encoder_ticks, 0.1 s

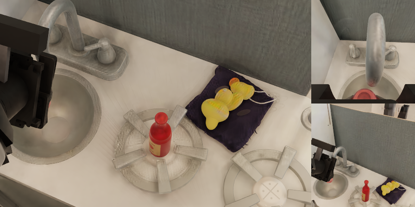R joints 49 76 18 12 30 32, 228 163 55, 77 12 -63, 11 -99 -6, 38. Camera 20 -119 655, 40 17 -90, 40 -92 0
2602,2915,2257,2179,2385,2413,38

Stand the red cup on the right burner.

2583,2686,2254,1888,2389,2411,28
